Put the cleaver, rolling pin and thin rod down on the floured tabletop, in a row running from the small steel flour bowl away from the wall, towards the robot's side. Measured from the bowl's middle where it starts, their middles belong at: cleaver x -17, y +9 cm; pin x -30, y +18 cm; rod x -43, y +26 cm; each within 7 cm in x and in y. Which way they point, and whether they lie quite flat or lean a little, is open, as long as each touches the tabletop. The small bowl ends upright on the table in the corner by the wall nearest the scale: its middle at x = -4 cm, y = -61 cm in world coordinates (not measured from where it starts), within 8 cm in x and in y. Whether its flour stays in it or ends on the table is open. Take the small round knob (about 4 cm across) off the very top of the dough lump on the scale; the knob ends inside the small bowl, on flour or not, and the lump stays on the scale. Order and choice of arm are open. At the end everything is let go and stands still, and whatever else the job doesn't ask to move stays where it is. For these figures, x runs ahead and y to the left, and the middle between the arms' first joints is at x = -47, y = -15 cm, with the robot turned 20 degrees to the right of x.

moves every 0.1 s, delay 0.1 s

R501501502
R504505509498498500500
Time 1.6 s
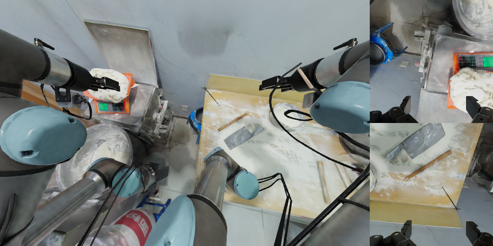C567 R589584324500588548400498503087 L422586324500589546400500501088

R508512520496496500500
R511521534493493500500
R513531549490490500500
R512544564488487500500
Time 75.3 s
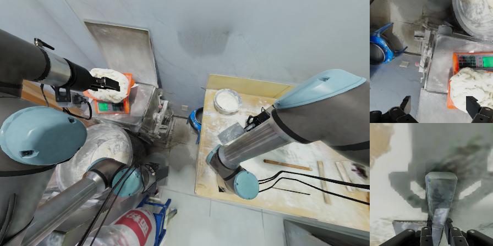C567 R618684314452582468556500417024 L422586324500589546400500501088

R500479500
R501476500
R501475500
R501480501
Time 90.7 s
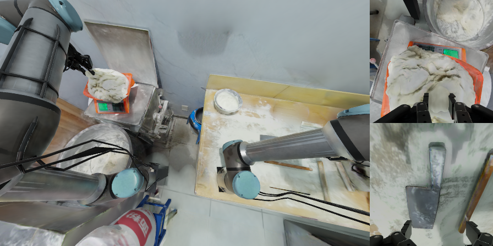C567 R693659277443582508486500401087 L368606368499600505401499486033

L508491485507503502490
L508491486507502502490
L507491486507502502490
L507492487507502502490
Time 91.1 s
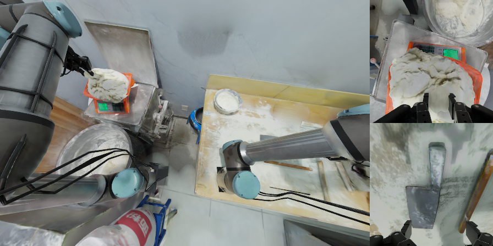C567 R693659277443582508486500401087 L370604365497599511401498488033

L506493488506502502490
L505494490505502502490
L505494491505502502490
L505494491504502501490
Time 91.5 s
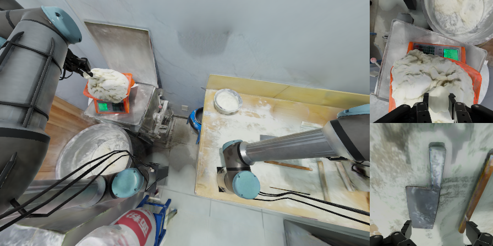C567 R693659277443582508486500401087 L371603362496599516401497489033

L504495492504501501490
L504495492504501501490
L504496493504501501490
L504496494503501501490
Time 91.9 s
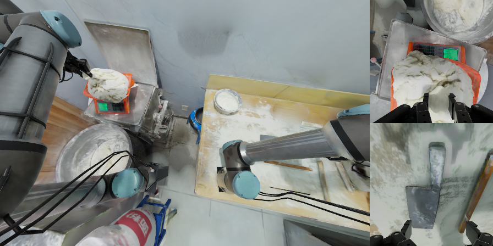C567 R693659277443582508486500401087 L372601359495598520401497490033

L504496495503501501490
L503496495
L503496496
L503497496502501501490
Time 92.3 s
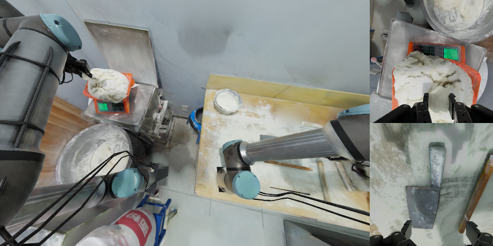C567 R693659277443582508486500401087 L372601358494597522400496491033

L503497496
L502497496502501501490
L502497496
L502497496502501500490
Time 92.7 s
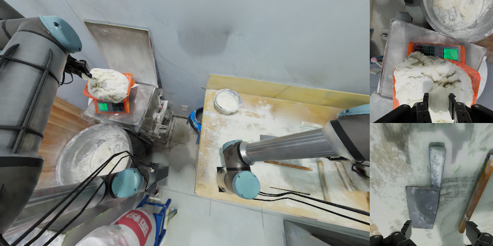C567 R693659277443582508486500401087 L373600357494597523400496491033

L502497497
L502497497502501500490
L502497497
L502497496502501500490
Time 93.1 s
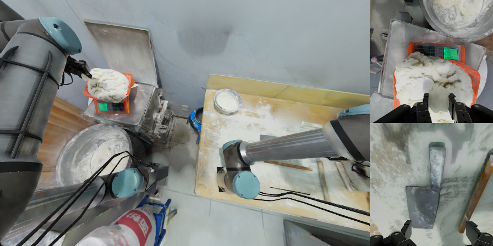C567 R693659277443582508486500401087 L373600357494597525400496492033

L502498496
L502498497
L502498498
L501499499
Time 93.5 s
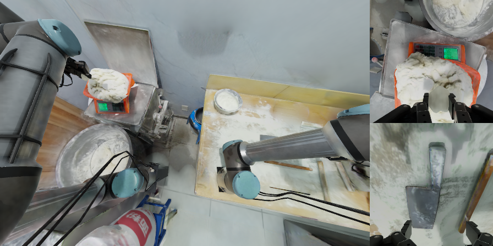C567 R693659277443582508486500401087 L374599356494596526400496493033

hold
L505500504
L518504518501502500490
L539510538502505500490
L567519561503508499490
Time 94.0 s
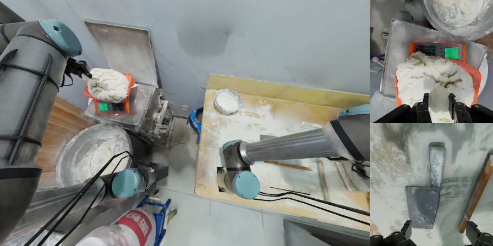C567 R693659277443582508486500401087 L375599357494596527400496493033

L599528581503511498490
L586524568503509498490
L613530576503512498490
L588522556503509498490
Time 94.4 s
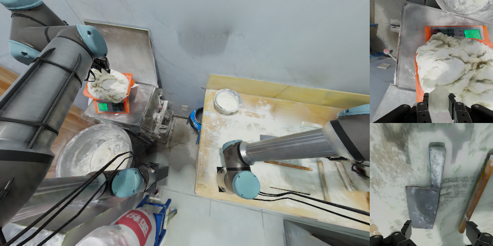C567 R693659277443582508486500401087 L394605373497596529400497501033

L622530564503512497490
L596524547502509498490
L637533553503512497490
L609526539502509498490
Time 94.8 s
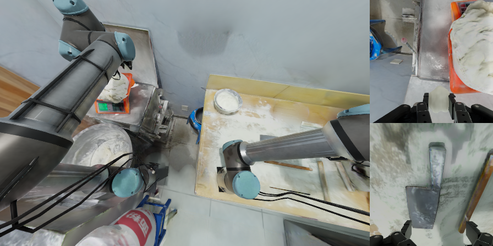C567 R693659277443582508486500401087 L419611387502595531400499510033

L652537540503513496490
L620529529502510497490
L663539524502513496490
L627531515501510497490
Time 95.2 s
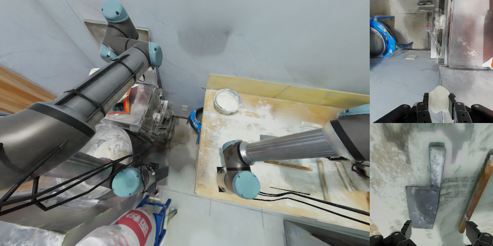C567 R693659277443582508486500401087 L450619397507594533402501519033

L668541505502513495490
L630532500501510496490
L668542485501513495490
L629533485501510496490
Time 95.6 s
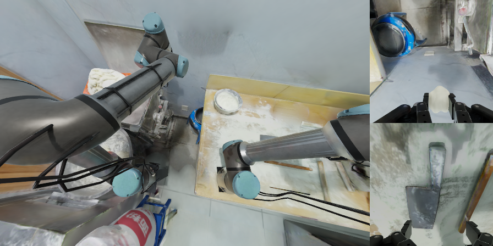C567 R693659277443582508486500401087 L486628400514593533404504528033

L661542468501513495490
L623532472501510496490
L649540454500512495490
L612531462500509496490
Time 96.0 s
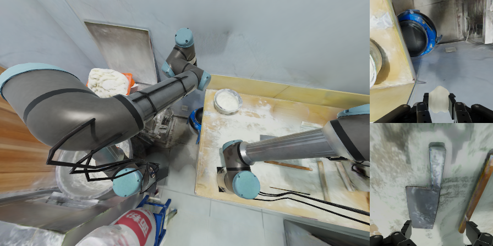C567 R693659277443582508486500401087 L520636394521592532408507538033

L632538445500511496490
L599529456500508497490
L611533442500510496490
L612535435499510496490
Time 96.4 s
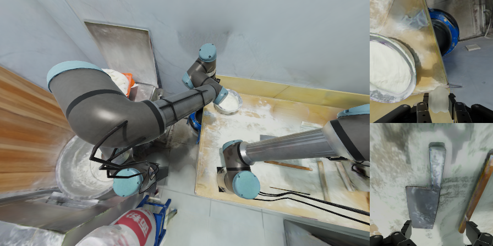C567 R693659277443582508486500401087 L549645383526592530411511545033

L588528446499508497490
L580526447499507497490
L560520458499505498490
L541514471500504498490
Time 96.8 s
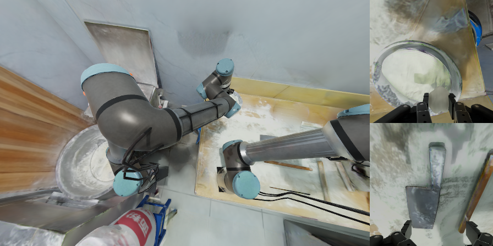C567 R693659277443582508486500401087 L572652369531591527415513551033

L526509482
L514505490
L507503495
L504502498
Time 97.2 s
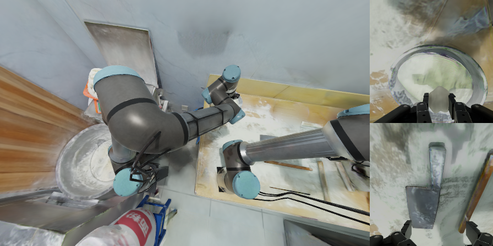C567 R693659277443582508486500401087 L580654364533590527417515554033

L501502499
hold
hold
hold
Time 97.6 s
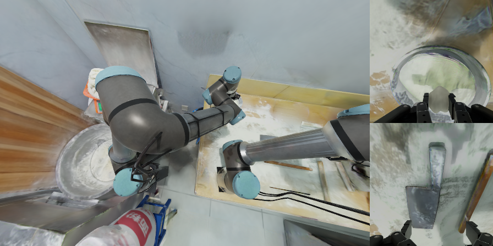C567 R693659277443582508486500401087 L581655363533590527417515554033

hold
L501505502
L503511503
L505516504
L506519505
L507520506
L508521506
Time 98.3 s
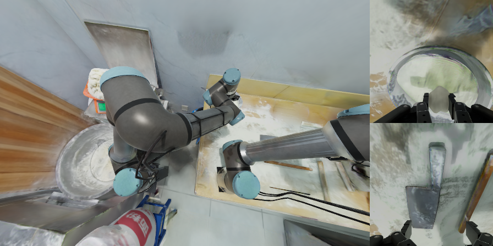C567 R693659277443582508486500401087 L581658364533591526417514554033

L507518505
L506516504
L505513504
L504510503
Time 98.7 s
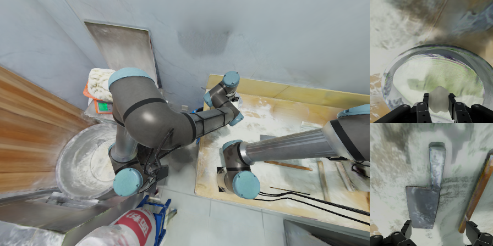C567 R693659277443582508486500401087 L583664365533591526417514554033

L504507503
L503504502500500500524
L502502501500500500524
L501500501500500500524
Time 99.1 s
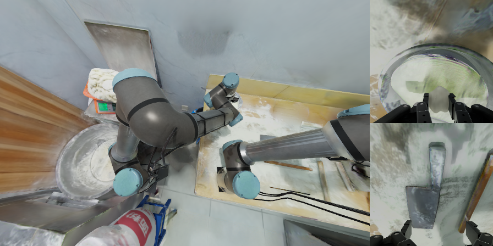C567 R693659277443582508486500401087 L584665365533591526417514554033

L501500501500500500524
L501499501500500500516
hold
hold
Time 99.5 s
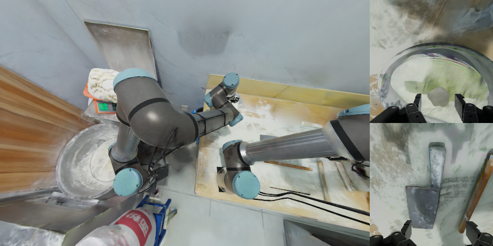C567 R693659277443582508486500401087 L584665366533591526417514554057

hold
hold
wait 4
L498495498500500500516
L496490496500500500516
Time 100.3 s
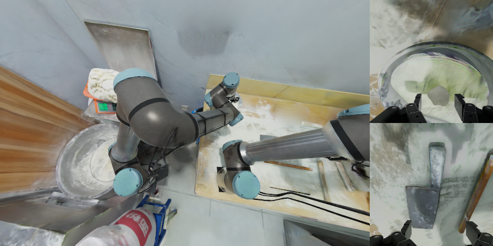C567 R693659277443582508486500401087 L584665366533591526417514554057

L494484495500500500516
L492480493500500500515
L492478493
L492477493
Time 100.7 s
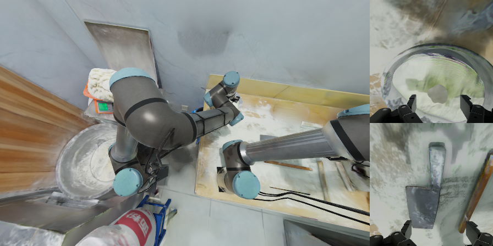C567 R693659277443582508486500401087 L583662365533591526417514554073

L492476492
L492476492
L493480493
L493480493500500500515
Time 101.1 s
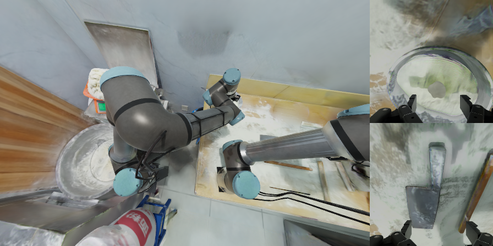C567 R693659277443582508486500401087 L581657363533591526417514554073

L493480494500500500515
L493479493500500500515
L492478493500500500515
L492477493
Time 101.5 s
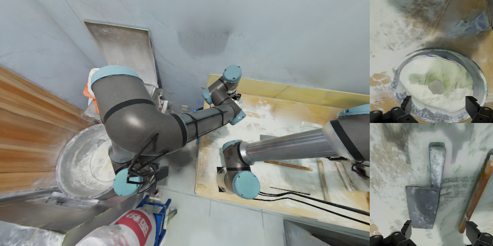C567 R693659277443582508486500401087 L579652362533591526417514554087

L492477492
L492476492
L492476492
L493480493
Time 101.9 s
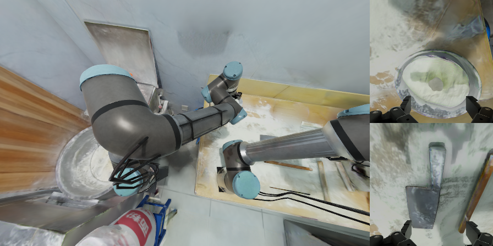C567 R693659277443582508486500401087 L577647361533591526417514554087

L495486495
L497491497
L498495498
L499497499
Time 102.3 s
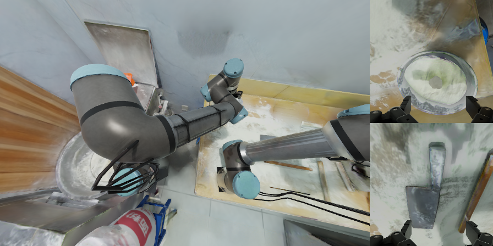C567 R693659277443582508486500401087 L576643359533591526417514554087

hold
hold
hold
hold
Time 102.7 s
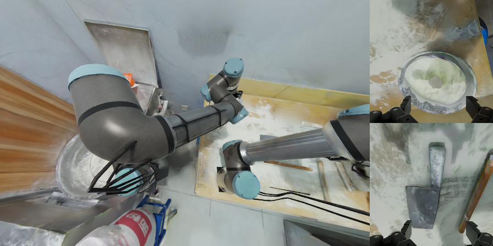C567 R693659277443582508486500401087 L576643359533591526417514554087

hold
hold
hold
hold
